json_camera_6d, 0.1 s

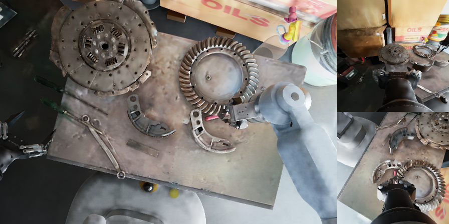R 180 14 909, -25 11 96, -19 -98 6, 21. L -362 21 785, 41 -67 62, 87 50 -3, 104. Camera 995, -1 -6 -100
{"right": {"position": [0.180, 0.014, 0.909], "rotation": [-0.948, 0.169, -0.270, -0.192, -0.979, 0.062], "gripper": 0.021}, "left": {"position": [-0.362, 0.021, 0.785], "rotation": [0.288, -0.550, -0.784, 0.866, 0.499, -0.032], "gripper": 0.104}}

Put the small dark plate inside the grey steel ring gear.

{"right": {"position": [0.182, -0.052, 0.906], "rotation": [-0.963, 0.003, -0.268, -0.020, -0.998, 0.062], "gripper": 0.000}, "left": {"position": [-0.362, 0.021, 0.785], "rotation": [0.288, -0.550, -0.784, 0.866, 0.499, -0.032], "gripper": 0.104}}
